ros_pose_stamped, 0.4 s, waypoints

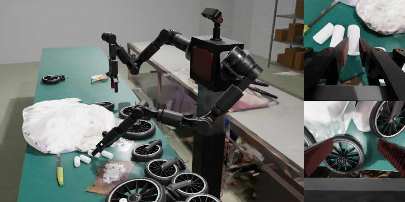R 442 -435 189, -1 1 -100, -1 -100 -1, 86. L 686 114 37, 52 -45 -73, -78 -61 -18, 21. Camera 942 1674 897, -32 -88 -34, -94 34 0
right_pose: {position: {x: 0.4417, y: -0.4352, z: 0.1888}, orientation: {x: -1.000, y: 0.004, z: 0.004, w: 0.004}}
right_gripper: {position: 0.0856}
left_pose: {position: {x: 0.6861, y: 0.1144, z: 0.0375}, orientation: {x: 0.821, y: -0.436, z: 0.359, w: 0.083}}
left_gripper: {position: 0.0208}

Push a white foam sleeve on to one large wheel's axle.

left_pose: {position: {x: 0.6746, y: 0.1186, z: 0.0924}, orientation: {x: 0.818, y: -0.445, z: 0.357, w: 0.080}}
left_gripper: {position: 0.0146}
